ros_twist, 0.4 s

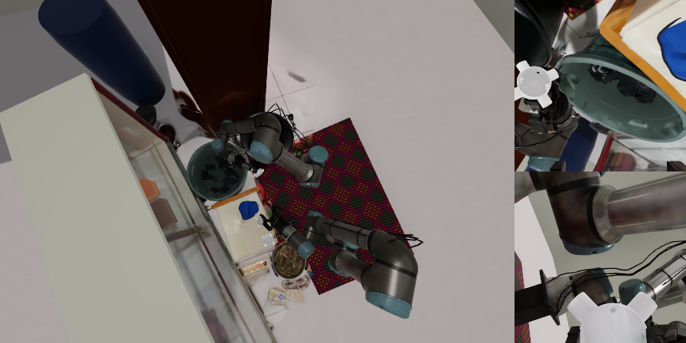R 386 -274 335, -63 76 14, 30 8 95, 51. L 416 -35 428, 42 -78 -45, 67 61 -43, 76. Camera 450 -31 1459, -6 -21 -98, -95 30 -1

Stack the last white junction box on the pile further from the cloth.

right_twist: {linear: {x: 0.078, y: 0.077, z: 0.055}, angular: {x: 0.17, y: 0.32, z: 0.07}}
right_gripper: {position: 0.011}
left_twist: {linear: {x: 0.028, y: -0.111, z: -0.024}, angular: {x: -0.11, y: -0.04, z: -0.09}}
left_gripper: {position: 0.076}
